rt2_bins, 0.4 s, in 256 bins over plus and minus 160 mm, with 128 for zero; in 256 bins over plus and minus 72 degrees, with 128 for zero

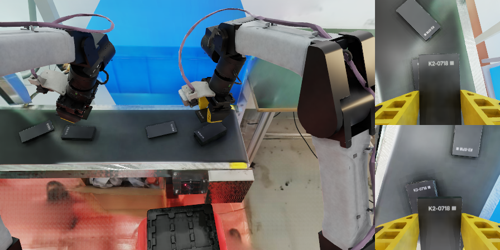R 383 -89 84, -9 26 -96, 93 36 1, 43. L 392 276 97, 17 47 -87, 98 -19 9, 43. Camera -53 -5 577, 62 -4 -78, -4 -100 3

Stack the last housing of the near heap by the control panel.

0 124 115 119 127 128 133 168 125 116 121 129 127 132 166
